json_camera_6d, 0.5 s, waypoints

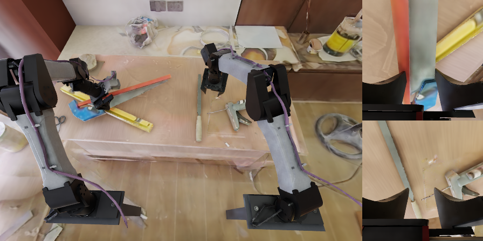R 154 -141 845, 14 16 98, 96 22 -18, 60. L -366 -89 840, 39 23 89, 40 83 -39, 63. Camera 759, -1 -49 -87
{"right": {"position": [0.154, -0.141, 0.845], "rotation": [0.247, -0.961, 0.126, 0.959, 0.223, -0.177], "gripper": 0.060}, "left": {"position": [-0.366, -0.089, 0.840], "rotation": [0.830, -0.507, -0.235, 0.395, 0.830, -0.394], "gripper": 0.063}}

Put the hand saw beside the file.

{"right": {"position": [0.302, -0.126, 0.823], "rotation": [0.832, -0.544, -0.108, 0.442, 0.768, -0.464], "gripper": 0.060}, "left": {"position": [-0.207, -0.114, 0.817], "rotation": [0.521, -0.854, -0.011, 0.820, 0.504, -0.273], "gripper": 0.022}}
